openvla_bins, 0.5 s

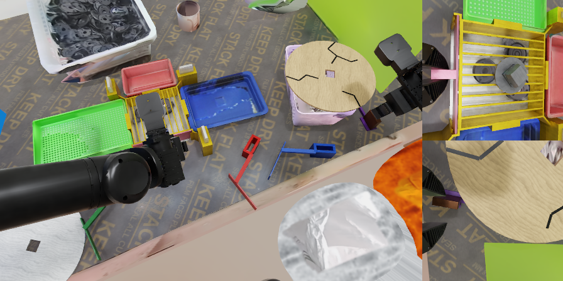R 446 -82 725, 15 12 98, 86 -50 -7, 35. L -119 21 734, -14 -4 99, 96 -25 12, 12. Camera 705, 0 -44 -90

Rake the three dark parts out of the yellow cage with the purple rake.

132 132 135 105 102 187 97 128 128 128 128 128 128 0
